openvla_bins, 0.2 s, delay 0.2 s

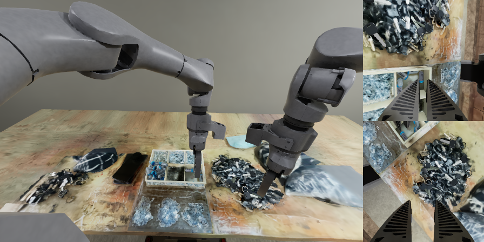R 268 208 475, 0 84 54, 63 -42 65, 58. L 61 204 580, -1 97 24, -3 24 -97, 17. Base. Camera 552, 0 -84 -54

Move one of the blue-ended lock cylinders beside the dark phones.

128 128 128 128 128 128 123 128 135 131 128 128 128 37 128 128 128
